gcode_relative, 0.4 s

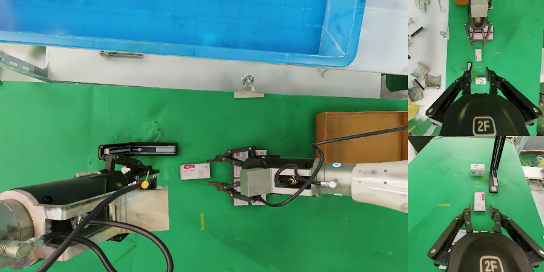R 373 -87 39, -2 76 -65, 100 3 0, 48. L 379 38 203, -2 -43 -90, -100 -2 3, 38. Camera 467 -11 679, -1 -9 -100, -2 -100 9

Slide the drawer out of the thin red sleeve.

T1 G91 G1 X-0.7 Y0.9 Z-0.5 A0.1 B0.1 C0.0 S48.1
T2 G91 G1 X-3.6 Y-8.9 Z-50.0 A2.9 B0.3 C-0.3 S38.1
